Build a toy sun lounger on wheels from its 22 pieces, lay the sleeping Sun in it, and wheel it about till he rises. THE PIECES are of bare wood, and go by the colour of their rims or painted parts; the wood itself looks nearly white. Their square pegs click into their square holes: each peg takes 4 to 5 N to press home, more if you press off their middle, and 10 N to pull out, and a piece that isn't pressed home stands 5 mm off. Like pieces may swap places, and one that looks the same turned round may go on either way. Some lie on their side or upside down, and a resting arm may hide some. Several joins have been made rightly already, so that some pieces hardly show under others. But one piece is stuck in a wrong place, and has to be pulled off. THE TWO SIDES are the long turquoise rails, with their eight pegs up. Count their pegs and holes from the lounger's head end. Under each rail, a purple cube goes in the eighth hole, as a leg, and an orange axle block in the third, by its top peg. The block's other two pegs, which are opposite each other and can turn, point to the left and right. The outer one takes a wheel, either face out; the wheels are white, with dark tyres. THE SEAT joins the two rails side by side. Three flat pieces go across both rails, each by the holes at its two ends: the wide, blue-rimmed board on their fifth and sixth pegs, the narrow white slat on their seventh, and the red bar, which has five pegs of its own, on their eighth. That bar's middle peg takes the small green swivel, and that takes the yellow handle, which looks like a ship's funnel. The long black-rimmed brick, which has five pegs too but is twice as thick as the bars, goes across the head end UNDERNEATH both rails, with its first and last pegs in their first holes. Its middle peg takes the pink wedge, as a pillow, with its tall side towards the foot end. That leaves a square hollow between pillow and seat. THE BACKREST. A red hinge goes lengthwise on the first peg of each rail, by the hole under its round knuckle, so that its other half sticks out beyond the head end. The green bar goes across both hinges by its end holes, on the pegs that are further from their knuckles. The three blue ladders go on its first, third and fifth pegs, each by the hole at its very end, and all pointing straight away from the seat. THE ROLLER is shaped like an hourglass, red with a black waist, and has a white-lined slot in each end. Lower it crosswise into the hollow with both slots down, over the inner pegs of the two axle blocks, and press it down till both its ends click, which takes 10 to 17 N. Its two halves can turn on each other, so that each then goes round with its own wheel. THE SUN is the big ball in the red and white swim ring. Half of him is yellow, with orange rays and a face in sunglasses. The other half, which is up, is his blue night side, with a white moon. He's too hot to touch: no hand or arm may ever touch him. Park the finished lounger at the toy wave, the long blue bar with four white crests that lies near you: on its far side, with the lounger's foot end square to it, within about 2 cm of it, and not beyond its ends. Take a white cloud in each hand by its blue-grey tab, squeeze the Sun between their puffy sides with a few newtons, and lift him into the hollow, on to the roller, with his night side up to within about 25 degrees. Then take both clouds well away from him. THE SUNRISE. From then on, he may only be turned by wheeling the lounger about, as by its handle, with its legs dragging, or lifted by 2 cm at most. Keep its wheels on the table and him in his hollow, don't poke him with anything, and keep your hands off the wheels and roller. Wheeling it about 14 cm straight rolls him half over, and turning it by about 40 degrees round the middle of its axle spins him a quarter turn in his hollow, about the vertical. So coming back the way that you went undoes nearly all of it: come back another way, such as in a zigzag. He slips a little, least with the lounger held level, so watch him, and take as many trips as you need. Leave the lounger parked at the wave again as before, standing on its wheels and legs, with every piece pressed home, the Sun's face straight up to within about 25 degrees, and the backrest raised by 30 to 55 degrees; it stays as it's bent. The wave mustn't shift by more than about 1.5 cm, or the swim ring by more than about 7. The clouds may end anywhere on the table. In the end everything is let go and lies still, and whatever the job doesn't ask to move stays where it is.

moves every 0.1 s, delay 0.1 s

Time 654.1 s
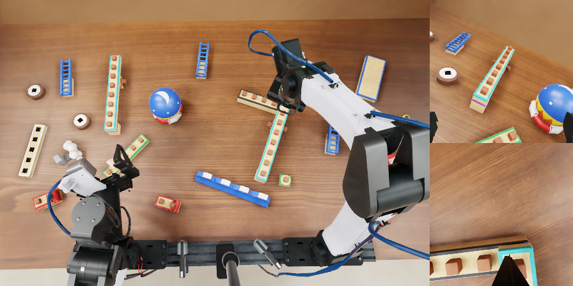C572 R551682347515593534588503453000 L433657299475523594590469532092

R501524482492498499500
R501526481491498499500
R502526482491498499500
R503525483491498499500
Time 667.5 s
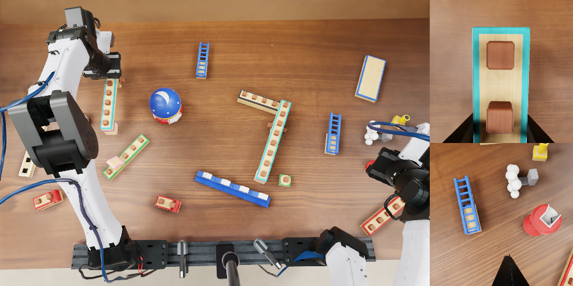C572 R597653294526582551589500454000 L421686371499595530600500504031

L500481507504500501490
L500483507504500501490
L500482507504500501490
L500485507504500501490
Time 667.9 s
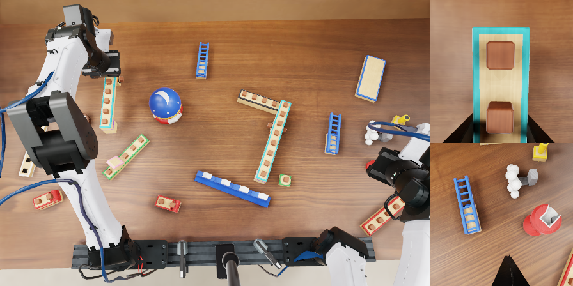C572 R597653294526582551589500454000 L421685372499595531600500504031

L500488504503500501490
L501493502
L501497501
hold
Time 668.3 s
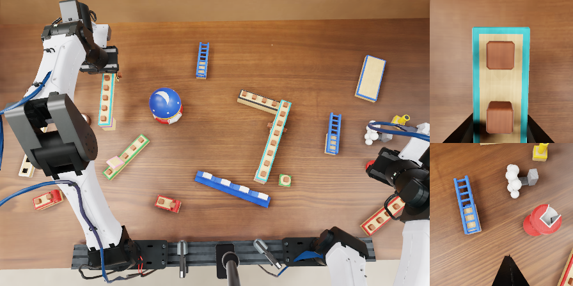C572 R597653294526582551589500454000 L421681373498594534600500504031

hold
hold
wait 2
L509492501500501500490
L519482502500502500490
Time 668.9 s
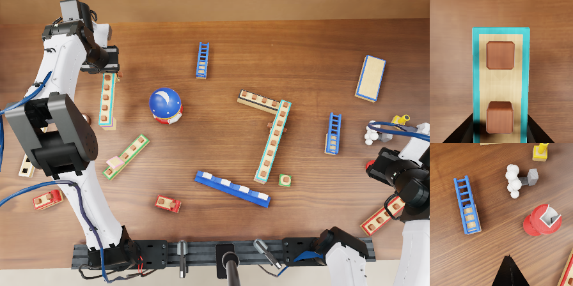C572 R597653294526582551589500454000 L421681373499594534600500504031

L536471503500504500490
L547464504501505500490
L548467503501504500490
L542473501502502500490
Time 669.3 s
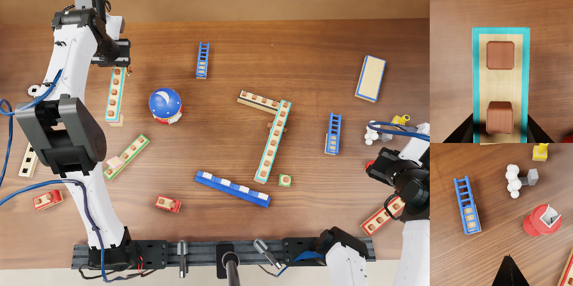C572 R597653294526582551589500454000 L434673374501595532600500496031

L535480499501501500490
L533485496499501500490
L535486496499501500490
L537488496500501500490
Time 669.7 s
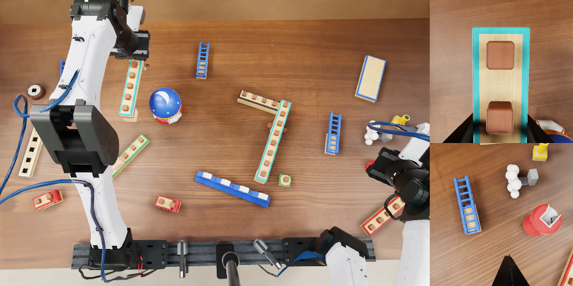C572 R597653294526582551589500454000 L450663373503594534599500490031

L538494494499501500490
L538496491499501500490
L537496491499501501490
L537496489499502501490
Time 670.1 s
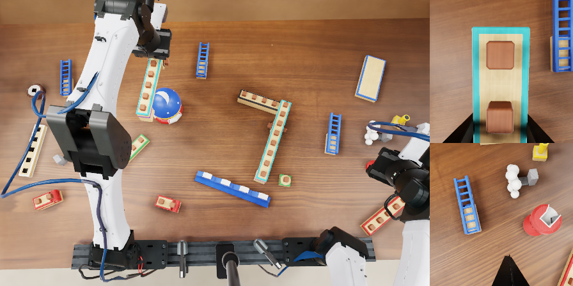C572 R597653294526582551589500454000 L463662371505594533599500485031

L537496489500502501490
L537498488500502500490
L536500486500501500490
L535504484499501501490
